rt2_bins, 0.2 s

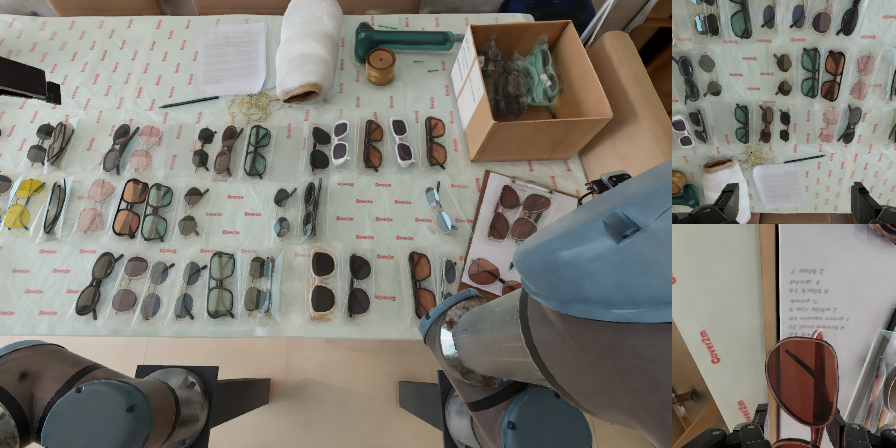R 345 -534 74, 25 -9 -96, 34 94 0, 49. L 369 353 445, 51 -3 -86, 3 100 -2, 88. Camera 73 -30 754, 39 2 -92, 2 -100 -2

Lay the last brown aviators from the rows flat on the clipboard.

0 127 128 119 128 128 128 230 128 128 128 128 128 128 0
